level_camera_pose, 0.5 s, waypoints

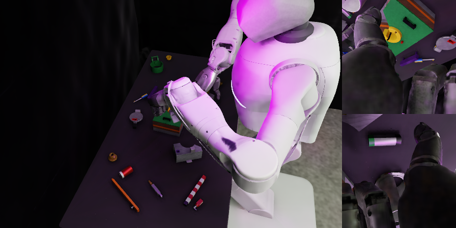R 181 924 980, 9 100 4, 94 -10 32, 94, tips -64 -40 200, -64 -153 199, -28 -77 98, -6 -78 91, 12 -85 82. L -18 776 740, 7 100 6, -90 4 43, 96, tips -61 44 197, -64 159 196, -26 79 99, -6 81 93, 13 87 83. Camera 994, 0 72 69, 100 0 0
R545731495509600504594490532094t500500500i500500500m500500500r500500500l500500500 L496694435507600506410504543096t500500500i500500500m500500500r500500500l500500500

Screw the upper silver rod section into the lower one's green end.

R549738487484598514567500574094 L496694435507600506410503543096
